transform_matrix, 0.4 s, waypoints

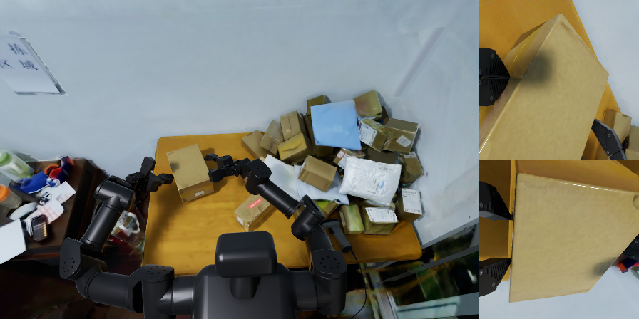R 619 139 120, 45 61 -65, 69 23 69, 52. L 551 317 127, 52 -40 -76, -62 -79 -1, 0. Camera -96 7 1278, 54 -2 -84, -5 -100 -1
right matrix: -0.572 0.688 0.446 0.619 0.755 0.231 0.613 0.139 0.319 0.688 -0.652 0.120; gripper: 0.052
left matrix: 0.591 -0.619 0.518 0.551 -0.473 -0.786 -0.399 0.317 0.654 -0.010 -0.757 0.127; gripper: 0.000

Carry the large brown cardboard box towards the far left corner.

right matrix: -0.585 0.684 0.435 0.633 0.741 0.234 0.629 0.161 0.329 0.690 -0.644 0.102; gripper: 0.050
left matrix: 0.585 -0.616 0.528 0.571 -0.464 -0.788 -0.405 0.321 0.665 -0.008 -0.747 0.107
